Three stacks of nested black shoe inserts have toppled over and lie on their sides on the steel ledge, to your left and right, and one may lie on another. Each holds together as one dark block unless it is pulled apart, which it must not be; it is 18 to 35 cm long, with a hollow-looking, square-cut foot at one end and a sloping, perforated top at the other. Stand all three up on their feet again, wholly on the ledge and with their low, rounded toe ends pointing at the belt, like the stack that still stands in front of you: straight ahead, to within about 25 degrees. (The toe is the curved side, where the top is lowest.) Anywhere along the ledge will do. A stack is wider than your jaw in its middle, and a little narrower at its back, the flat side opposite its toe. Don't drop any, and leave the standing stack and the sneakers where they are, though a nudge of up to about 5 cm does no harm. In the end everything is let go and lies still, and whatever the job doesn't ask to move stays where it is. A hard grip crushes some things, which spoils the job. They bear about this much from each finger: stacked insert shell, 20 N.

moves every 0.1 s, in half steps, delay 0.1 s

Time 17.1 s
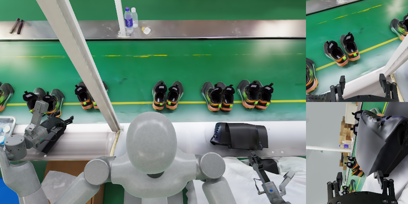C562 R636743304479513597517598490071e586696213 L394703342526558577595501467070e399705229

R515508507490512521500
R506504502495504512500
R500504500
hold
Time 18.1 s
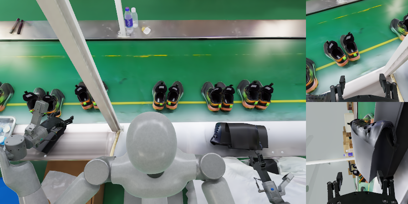C562 R639745305484513598503599487071e585700213 L394703342526558577595501467070e399705229

R508528505522502496500
R505538508520500496500
R505546512518500495500
R505548516514500497500
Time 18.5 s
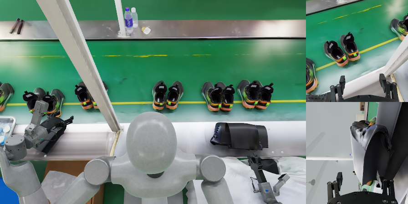C562 R640752306485499599507600502071e587711217 L394703342526558577595501467070e399705229

R505548518510500499500
R502536520
R500526520
R501514518
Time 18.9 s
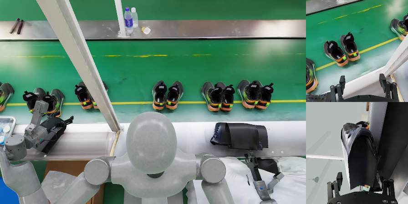C562 R641760309485493599508599508071e590719221 L394703342526558577595501467070e399705229

R499506518
R498500520
R496498522
R498496520e504496500
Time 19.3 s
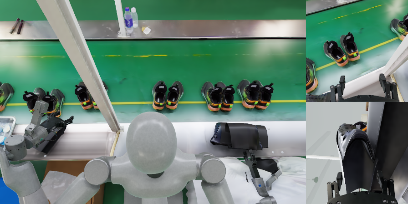C562 R641762313484494599508599507071e590721223 L394703342526558577595501467070e399705229

R498496520e504496500
R494496520
R495492518
R497488518
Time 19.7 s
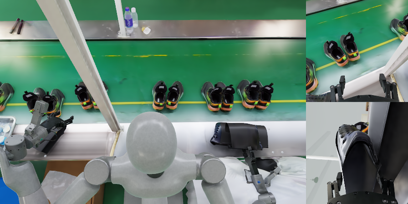C562 R640761317484494599508599507071e591720223 L394703342526558577595501467070e399705229

R499488518
R499490510500500500494
R500496502500502500494
R500498500500502500488
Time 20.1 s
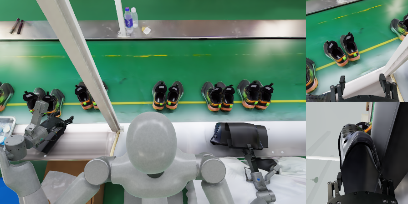C562 R639759319485494599508599507068e590721223 L394703342526558577595501467070e399705229

R500500500500500500488
R502500500500500500488
R502500500500500500494
R500500500500500500494
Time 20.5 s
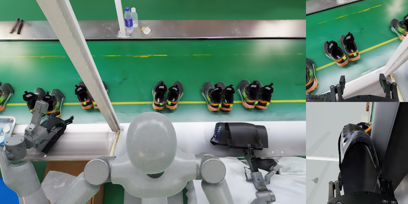C562 R639759319485494599508599507065e590721222 L394703342526558577595501467070e399705229

R500500500500500500494
R500500500500500500504
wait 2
Re518476497
Re536454497
Re546442500
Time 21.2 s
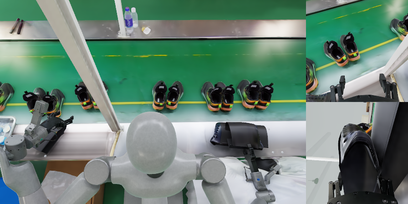C562 R640759320485494599508599508065e592718222 L394703342526558577595501467070e399705229

Re550440506
Re555436512
Re559434519
R500504498e553442520
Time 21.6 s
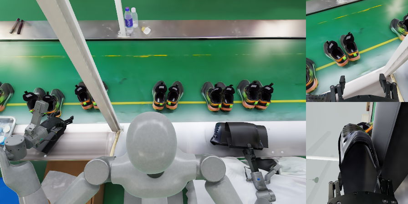C562 R639759320484493599508599508065e599709223 L394703342526558577595501467070e399705229

R500504496
R502502496
R504502498
R502500500
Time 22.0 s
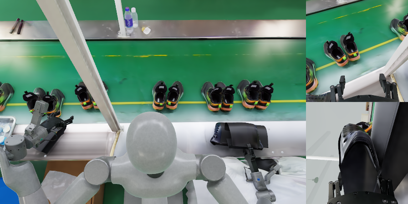C562 R639759320484494599507599507065e604704225 L394703342526558577595501467070e399705229

hold
hold
hold
hold
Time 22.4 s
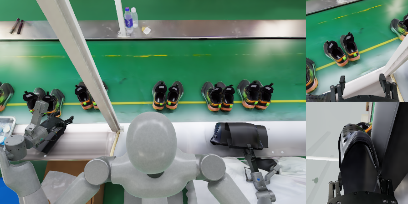C562 R639759319485494599507599507065e605703225 L394703342526558577595501467070e399705229

hold
hold
R500484498498500502500
R500468498496500506500
R496450500493500509500e470476472
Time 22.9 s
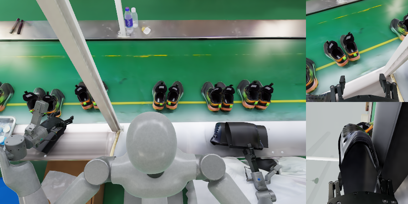C562 R639757319485495599506600506065e605701225 L394703342526558577595501467070e399705229

R492440503491498511500e459474465
R470452524496498506500
R446474546496498502500
R423490562496496500500e463520481
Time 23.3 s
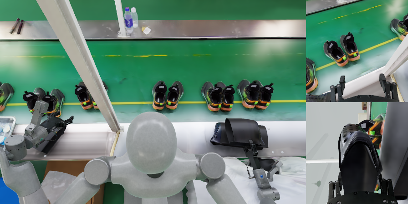C562 R635748323484499599500600501065e599697220 L394703342526558577595501467070e399705229

R412494571496494500500e459540481
R406492569500498498500
R403492563500502494500
R402500542500506494500e428542476
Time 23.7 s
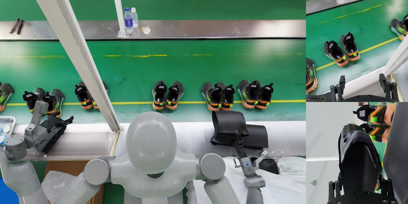C562 R617748337483503598502600497065e591701216 L394703342526558577595501467070e399705229

R403500529501510492500e406550475
R410498517505518490500
R407500511505518490500
R407508503503518484500
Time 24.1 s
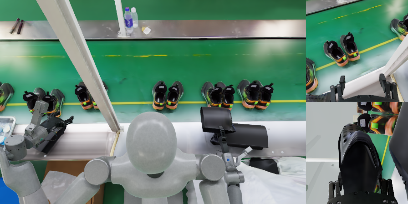C562 R598750342492504600510599496065e575707212 L394703342526558577595501467070e399705229

R410510499504516476500
R431514489503508464500
R449520482502502454500e506478494
R470522478498498448500e533474495
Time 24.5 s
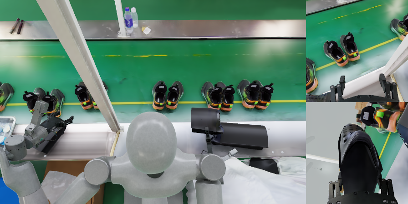C562 R583753340501503600534594497065e561707210 L394703342526558577595501467070e399705229

R472522476496494446500
R488514475498496444500
R494510475498496444500e518478497
R500506476498496444500e528474496
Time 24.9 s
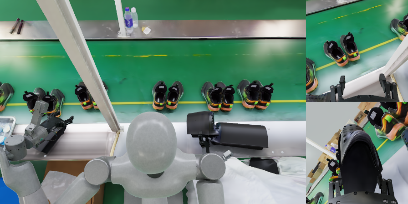C562 R578756336500504600570572497065e564703209 L394703342526558577595501467070e399705229

R498504476496494446500
R502504476498496444500
R508502475499498442500
R510506477498500446500e496484498
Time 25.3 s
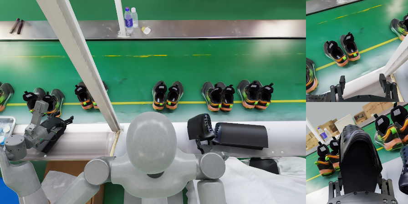C562 R577757331497505600593536501065e565699208 L394703342526558577595501467070e399705229

R512510477498500448500e502488498
R503512482499498462500
R507508489500500474500
R506502496501502486500e506498500
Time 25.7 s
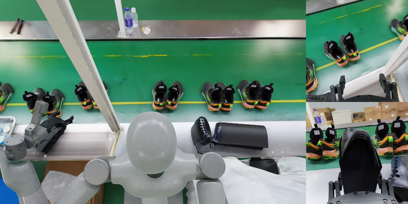C562 R578759327497508600600504503066e563697208 L394703342526558577595501467070e399705229

R508498501e514494499
hold
hold
hold
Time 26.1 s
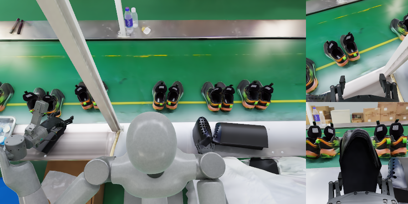C562 R579759327498507600600500502066e564697208 L394703342526558577595501467070e399705229

R500512498
R500524498
R500520500498500500514e520510504
R500506502500500500505e520500502
R500500500
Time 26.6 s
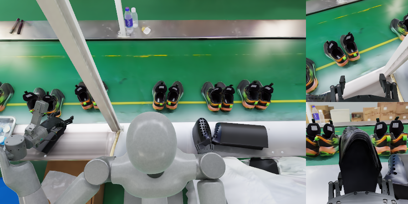C562 R579761326498507600600500502067e565699208 L394703342526558577595501467070e399705229

hold
hold
hold
R501500484
R501500468
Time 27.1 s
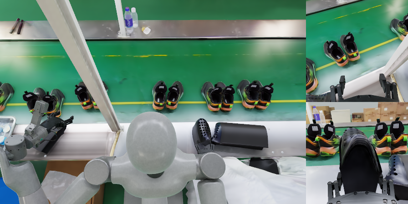C562 R579761326498506600600500502069e566698208 L394703342526558577595501467070e399705229

R513498459494496500500
R525496458492494499500e506458496
R554490472486488497500
R583486486482486497500
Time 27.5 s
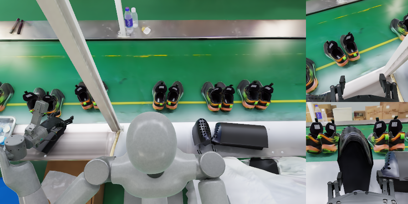C562 R583760319494510599600501505069e568692208 L394703342526558577595501467070e399705229

R610472501478484494500
R620472507472482494500
R618466527462488493500e552506508
R613466547454496492500e565506513
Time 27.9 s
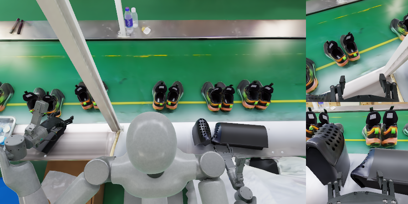C562 R605757319485530594599503515069e572691209 L394703342526558577595501467070e399705229

R598456576453506490500
R587458591447512490500
R573460592446512492500e635504565
R571460592448512492500e649514594
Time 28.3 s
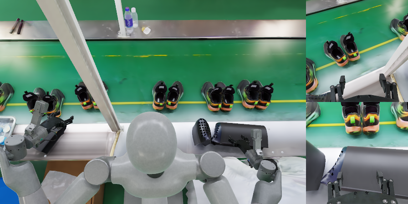C562 R626751333492564576600504506069e591690216 L394703342526558577595501467070e399705229

R562462583458510493500
R550466574466508493500
R538478549476506494500e572520584
R525482536486502497500e543526562
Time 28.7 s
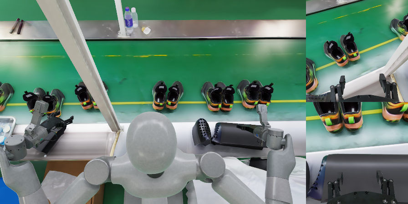C562 R638745347501585553600501497069e615691234 L394703342526558577595501467070e399705229

R510488521
R501494508
hold
hold
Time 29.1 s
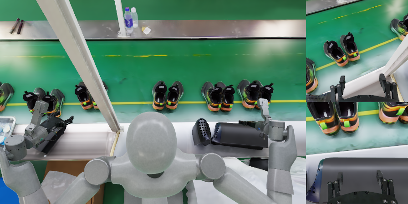C562 R640743351502587550600500496069e621694241 L394703342526558577595501467070e399705229

R499510512
R498520524
R496540550502500500500
R497556568504498498500
R495568570504498500500
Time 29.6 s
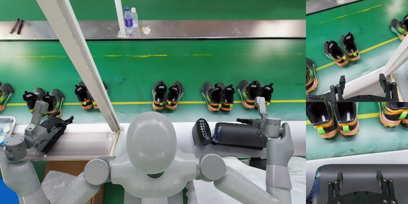C562 R640749358503586551600499496069e623696246 L394703342526558577595501467070e399705229

R495572564504498500500
R497572540
R498570520
R500570506e505514516
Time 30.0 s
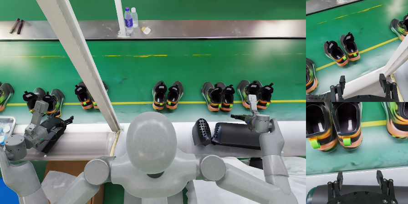C562 R639763369502585553600499497069e627696255 L394703342526558577595501467070e399705229

R500568500e501518512
R501544484500498502500
R505524466500496500500
R506510448500494500500
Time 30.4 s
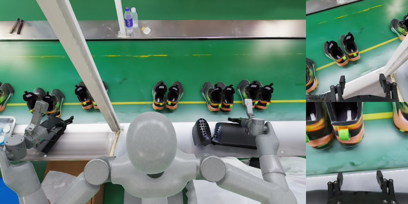C562 R639774368501585553600500499069e627698255 L394703342526558577595501467070e399705229

R505504438498492500500
R509502433498492500500e470516444
R510506429498492500500e466520443
R507504432500494502500
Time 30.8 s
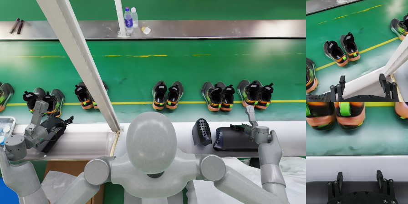C562 R641774356498585553600499506069e622699246 L394703342526558577595501467070e399705229

R507502434500494502500
R509506440498496500500e469510459
R508506448498496500500e471520466
R504486480502496500500
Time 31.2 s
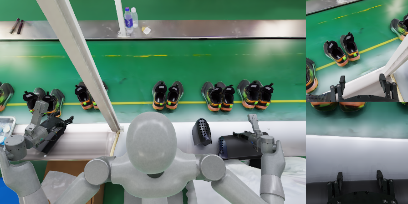C562 R642775344495585553599499511069e617700237 L394703342526558577595501467070e399705229

R506472498502496498500
R509446511506490494500e494512496
R513426517511486491500e492516495
R521430510518486479500
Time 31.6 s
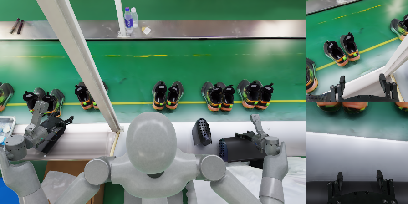C562 R643767343494583555599496516069e614702234 L394703342526558577595501467070e399705229

R525446494519482467500
R529466468520478453500
R532474454520474443500e422530440
R534480445523474440500e408544441
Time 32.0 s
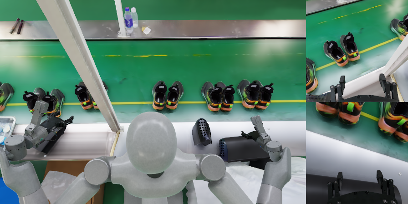C562 R650756341508574566589465529069e606703227 L394703342526558577595501467070e399705229

R530478452527472438500
R532480448525474438500
R532480448525472438500e425544478
R536482445525472440500e436558493
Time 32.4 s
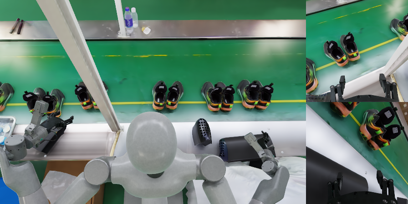C562 R657751331522553582553423535069e590710218 L394703342526558577595501467070e399705229

R536482447527474440500
R525494436520474451500
R512506425515472465500
R495524407504470478500
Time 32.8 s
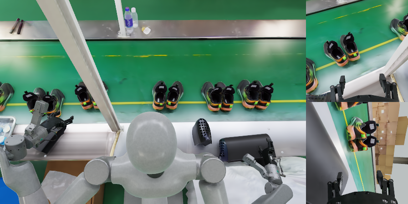C562 R661749319518530594510405529069e581719218 L394703342526558577595501467070e399705229

R482540394495470492500e521466490
R478542402496474498500e538416473
R467550407492472501500e550404478
R457558428506476506500e542448495
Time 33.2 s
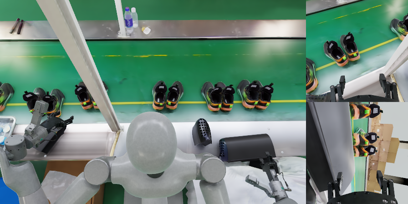C562 R658755302503529596496404529069e584717218 L394703342526558577595501467070e399705229

R452560448519480510500e541478509
R458552471523486510500
R467542483519490510500
R486522495508496505500e521494510
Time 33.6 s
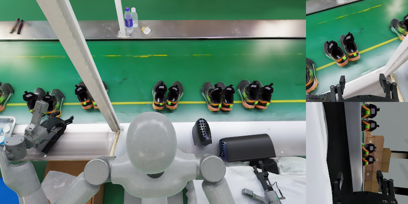C562 R651764294491517598497402517069e590712218 L394703342526558577595501467070e399705229

R498506500e512486501
R498502498
hold
hold
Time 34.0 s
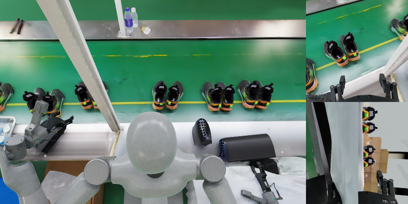C562 R650765294490515598498401515069e592712219 L394703342526558577595501467070e399705229

hold
R498512502
R498524504500502500500
R497536508
R497542510500504502500e515508511
R497536514e517502511
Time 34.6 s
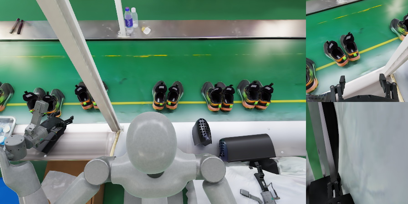C562 R650771295491515598498401515069e593714221 L394703342526558577595501467070e399705229

R495534514
R499520518502500500500
R498510522506500500500
R498506526
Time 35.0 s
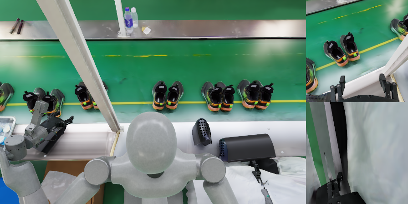C562 R649776298492514599499401514069e595716223 L394703342526558577595501467070e399705229

R498502528506500500500e509502507
R498498530e510498505
R494502528
R496500526
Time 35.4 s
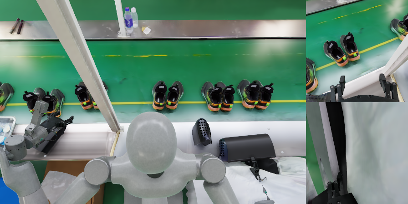C562 R649777304492512599500401512069e596717224 L394703342526558577595501467070e399705229

R498496526
R499482518
R499470512
R500478504500500498494e503478490
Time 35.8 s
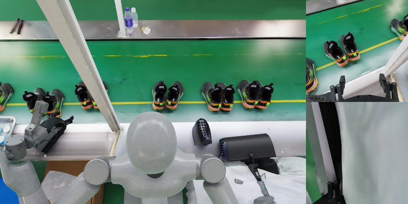C562 R648775308492512599500401512070e596717224 L394703342526558577595501467070e399705229

R500490500500500498494e506484496
R500498500500498500488
R500498500500500500488
R500496502500500500488
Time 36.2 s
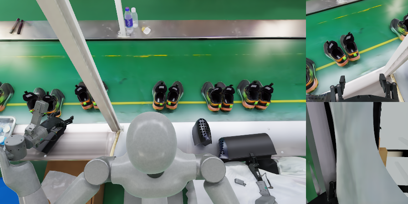C562 R648773308492512599499401512063e596714223 L394703342526558577595501467070e399705229

R500496502502500500494
R502496500502500500494
R502498500502500500494
R500498502500500500504
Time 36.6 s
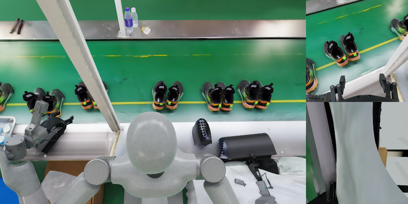C562 R648773308492512599499401512062e596714223 L394703342526558577595501467070e399705229

hold
hold
hold
hold
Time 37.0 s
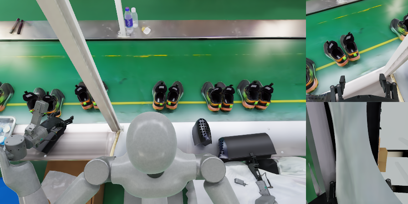C562 R648773308491512599499401512062e596714223 L394703342526558577595501467070e399705229

R498486506504502506500
R493474511505504514500
R480458528506506527500
R471446540507506537500
R466442553511506545500e507456487
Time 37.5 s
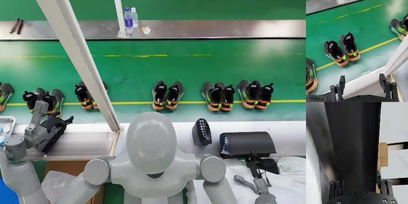C562 R646767312495507600515401508062e594712221 L394703342526558577595501467070e399705229

R465448559512508551500e524446496
R476458552506504557500
R493458542503502558500
R506460523499498560500
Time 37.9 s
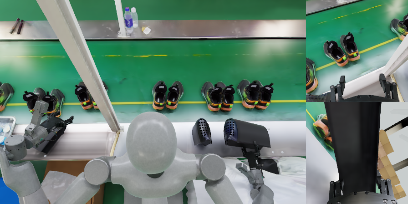C562 R644754323502497600552415496062e598702220 L394703342526558577595501467070e399705229

R511462507495496562500e536430521
R518472499493496562500e502470498
R524462498499498564500
R530464496500498570500
